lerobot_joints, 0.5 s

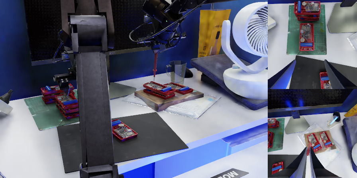R joints 34 108 101 -48 31 34, 449 -118 216, 68 -18 -72, -21 -98 5, 9. L joints -20 115 95 -40 -10 -16, 482 161 112, 51 0 -86, -2 -100 -1, 80. Camera -327 438 427, 81 -48 -35, -51 -86 -1
{"right_j1.pos": 33.7, "right_j2.pos": 107.7, "right_j3.pos": 100.7, "right_j4.pos": -48.0, "right_j5.pos": 31.1, "right_j6.pos": 34.3, "right_grip.pos": 10, "left_j1.pos": -19.7, "left_j2.pos": 115.0, "left_j3.pos": 95.3, "left_j4.pos": -40.2, "left_j5.pos": -9.7, "left_j6.pos": -15.7, "left_grip.pos": 91}

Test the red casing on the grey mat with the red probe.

{"right_j1.pos": 17.4, "right_j2.pos": 111.2, "right_j3.pos": 106.1, "right_j4.pos": -40.4, "right_j5.pos": 34.4, "right_j6.pos": 29.2, "right_grip.pos": 0, "left_j1.pos": -34.8, "left_j2.pos": 98.6, "left_j3.pos": 69.6, "left_j4.pos": -33.6, "left_j5.pos": -18.6, "left_j6.pos": -31.4, "left_grip.pos": 96}
